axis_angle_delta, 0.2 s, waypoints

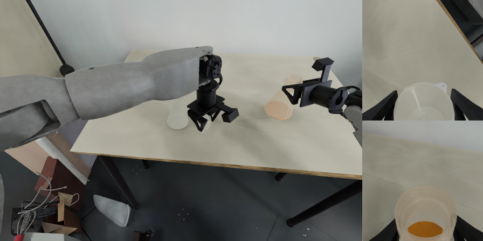R 665 -321 172, 88 29 -36, 31 -95 0, 58. L 561 -17 100, -10 -8 -99, -69 73 1, 61. Camera 161 66 560, 67 0 -74, 0 -100 -1

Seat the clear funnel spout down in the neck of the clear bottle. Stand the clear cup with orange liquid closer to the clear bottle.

right position: 0.9 6.1 0.3; rotation: 0.26 -0.38 0.89 1.1; gripper: 5.5
left position: 0.3 -0.1 2.5; rotation: -0.48 0.37 0.79 9.7; gripper: 5.7
